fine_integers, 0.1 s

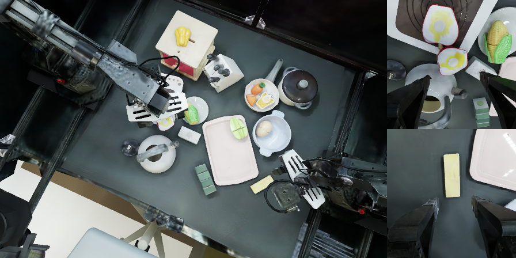R -68 -251 73, -28 21 -94, 62 79 0, 43. L -39 137 106, -1 0 -100, 60 -80 0, 66. Camera -120 8 721, 14 6 -99, 40 -92 0
-6820,-25128,7256,-9121,-26436,-1589,4264,-3903,13729,10642,29780,9964,-101,6630

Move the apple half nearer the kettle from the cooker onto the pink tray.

-6822,-25134,7265,-9122,-26437,-1582,4226,-4114,14279,10136,29910,9861,44,6680
